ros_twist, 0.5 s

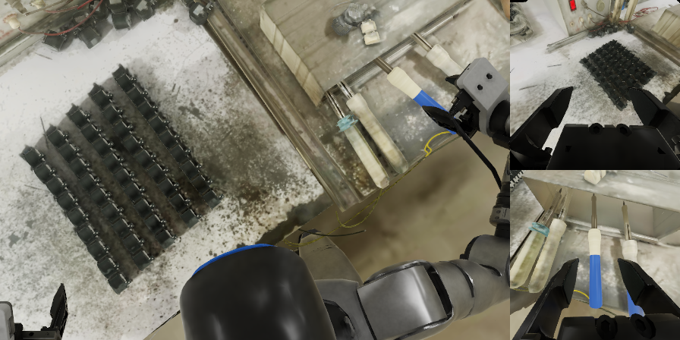R 232 -359 86, 66 37 -65, 48 -88 -1, 55. L 162 281 179, 75 -29 -59, -35 -94 2, 82. Camera 88 -4 967, 15 -6 -99, -35 -94 0

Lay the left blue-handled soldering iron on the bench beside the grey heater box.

right_twist: {linear: {x: 0.013, y: 0.010, z: -0.030}, angular: {x: 0.00, y: -0.01, z: 0.00}}
right_gripper: {position: 0.054}
left_twist: {linear: {x: 0.000, y: 0.000, z: 0.000}, angular: {x: 0.00, y: 0.00, z: 0.00}}
left_gripper: {position: 0.082}
